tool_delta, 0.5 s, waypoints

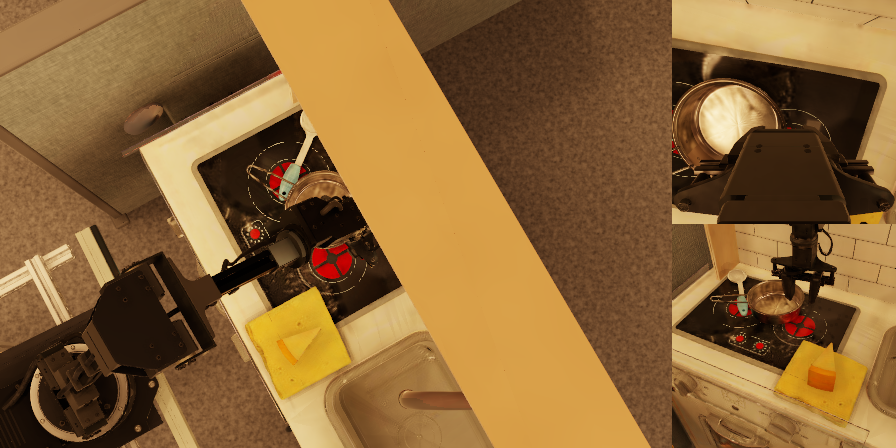R 19 1251 163, 1 100 1, 62 0 -78, 31. Camera 1296, 0 99 14, 100 0 0

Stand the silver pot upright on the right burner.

R497500518500498500499
